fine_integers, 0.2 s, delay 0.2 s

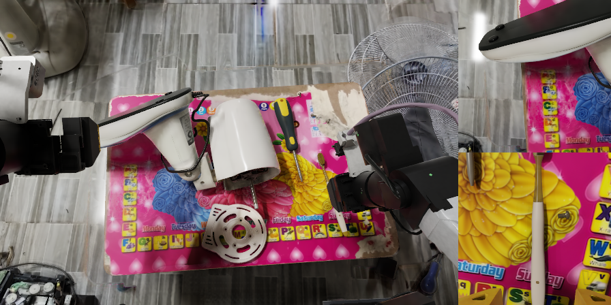R 237 -184 100, 21 4 -98, 19 -98 0, 35. L 277 280 308, 46 -2 -89, -2 -100 1, 94. Camera 97 46 739, 33 -1 -94, -4 -100 0
23667,-18416,9985,-30881,-2975,-3328,3478,27703,28031,30796,30391,-204,7371,9400

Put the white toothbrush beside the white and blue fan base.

23243,-18408,2445,-30934,-3002,-2994,3372,27704,28031,30800,30390,-205,7374,9400
